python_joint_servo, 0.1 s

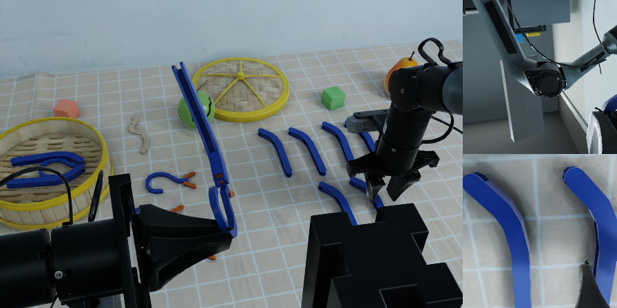R joints 8 111 -74 0 58 8, 359 -257 37, -1 0 -100, 0 -100 0, 31. L joints -15 49 -33 -89 67 -75, 122 54 312, 12 -99 -10, 99 11 11, 5. Camera -111 76 647, 70 -11 -71, -16 -99 0
right.servo_j([0.133, 1.934, -1.299, 0.006, 1.007, 0.138])
right.gripper.move(0.031)
left.servo_j([-0.267, 0.849, -0.584, -1.547, 1.172, -1.301])
left.gripper.move(0.005)

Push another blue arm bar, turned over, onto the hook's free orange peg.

right.servo_j([0.134, 1.963, -1.246, 0.005, 0.915, 0.144])
right.gripper.move(0.032)
left.gripper.move(0.000)
